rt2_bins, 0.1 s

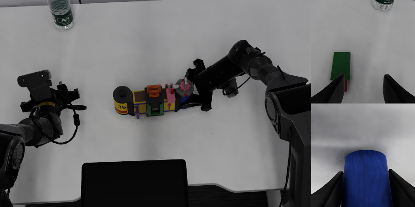R 380 -89 30, -3 61 -79, -100 -6 0, 49. L 399 259 70, 80 9 -60, 18 -98 9, 42. Camera -193 17 1144, 45 -2 -89, -5 -100 0

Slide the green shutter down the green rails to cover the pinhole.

0 128 128 128 128 128 128 160 126 130 126 130 130 128 150
